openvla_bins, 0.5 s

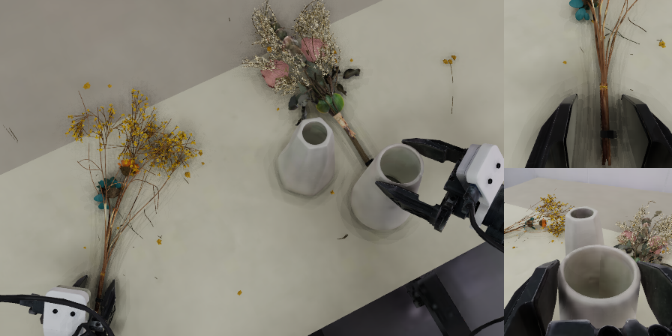R 171 -1 732, -84 -40 37, 52 -80 31, 58. L -200 153 819, 13 -63 77, 99 14 -6, 33. Camera 841, 0 -31 -95

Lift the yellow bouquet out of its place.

128 128 125 129 128 127 56 128 128 129 127 128 129 0
